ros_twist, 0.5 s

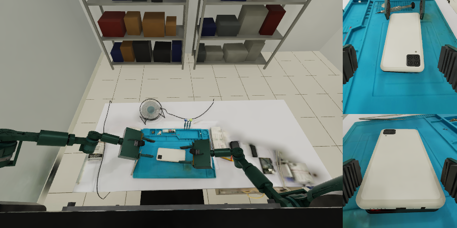R 317 -61 37, 9 92 -39, 99 -12 -6, 78. L 338 110 89, -4 -84 -53, -100 5 0, 79. Base. Camera 61 -1 847, 56 0 -83, -1 -100 -1

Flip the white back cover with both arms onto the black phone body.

right_twist: {linear: {x: -0.002, y: -0.001, z: -0.001}, angular: {x: 0.02, y: 0.00, z: 0.00}}
right_gripper: {position: 0.080}
left_twist: {linear: {x: 0.000, y: 0.000, z: 0.000}, angular: {x: 0.00, y: 0.00, z: 0.00}}
left_gripper: {position: 0.080}
cmd_vel: {linear: {x: 0.000, y: 0.000}, angular: {z: 0.000}}
